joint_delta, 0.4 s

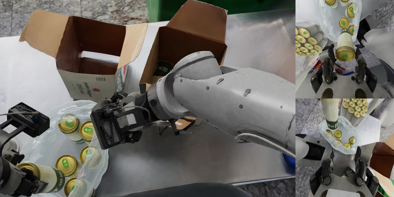R joints 69 -89 -65 -105 5 -34 -33, 357 82 294, -6 80 -60, 95 24 22, 67. L joints 74 55 -101 -127 -58 -8 -66, 266 233 318, 4 -9 -100, -58 -81 5, 61. Camera 180 7 912, 35 -4 -94, -12 -99 0

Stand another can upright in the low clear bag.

R484517503559430445513499 L523520486485537481496471
